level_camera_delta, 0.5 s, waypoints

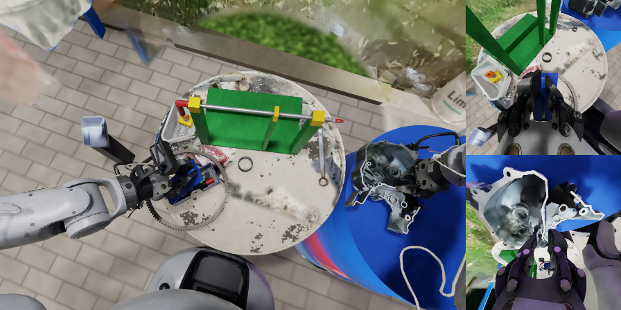R 445 682 123, -8 100 -2, -15 -3 -99, 21. L -104 650 147, 77 49 41, 47 -1 -88, 6. Camera 805, 0 96 28, 100 0 0

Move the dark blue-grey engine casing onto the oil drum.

R500505499500500500499 L537544520478500542494
